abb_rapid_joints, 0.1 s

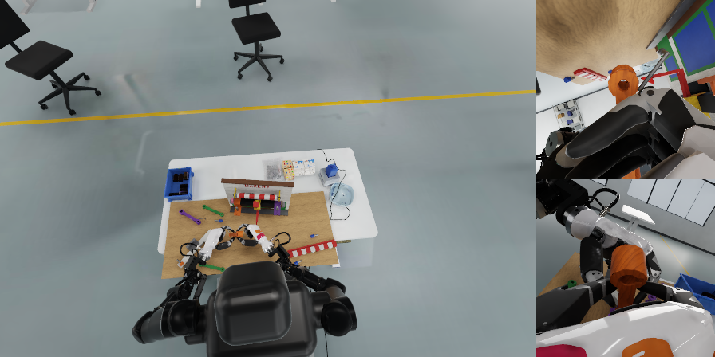R joints 17 1 30 77 -89 -26 6, 332 117 197, -4 99 -10, 94 7 35, 13, tips -24 126 187, -26 163 194, -32 130 140, -50 131 137, -69 135 136. L joints 5 25 -51 -91 97 19 -10, 343 132 160, 22 -89 -39, 93 8 35, 21, tips 25 126 189, 26 168 194, 33 132 138, 50 134 137, 68 137 134. Camera 8 -25 1314, 49 -1 -87, -2 -100 0
T_ROB_R: MoveAbsJ [16.9,1.3,30.2,77.4,-88.8,-26.1,6.3], vmax, fine, tool0;
T_ROB_R: g_MoveTo 13.1;
T_ROB_R: Set_thumb [-24.0,126.0,187.0];
T_ROB_R: Set_index [-25.6,162.7,193.5];
T_ROB_R: Set_middle [-32.5,129.8,140.0];
T_ROB_R: Set_ring [-50.0,130.8,137.4];
T_ROB_R: Set_little [-69.3,135.4,136.0];
T_ROB_L: MoveAbsJ [4.9,24.8,-50.9,-90.7,96.6,19.0,-10.3], vmax, fine, tool0;
T_ROB_L: g_MoveTo 20.9;
T_ROB_L: Set_thumb [24.7,125.5,189.1];
T_ROB_L: Set_index [25.8,168.1,194.0];
T_ROB_L: Set_middle [32.8,132.1,138.5];
T_ROB_L: Set_ring [49.8,134.0,136.9];
T_ROB_L: Set_little [68.3,136.7,134.5];

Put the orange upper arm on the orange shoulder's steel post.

T_ROB_R: g_MoveTo 0.0;
T_ROB_R: Set_thumb [-24.0,125.9,187.1];
T_ROB_R: Set_index [-25.6,162.8,193.5];
T_ROB_L: MoveAbsJ [4.9,24.8,-50.8,-91.0,96.7,19.0,-10.0], vmax, fine, tool0;
T_ROB_L: g_MoveTo 27.7;
T_ROB_L: Set_thumb [24.6,126.1,188.9];
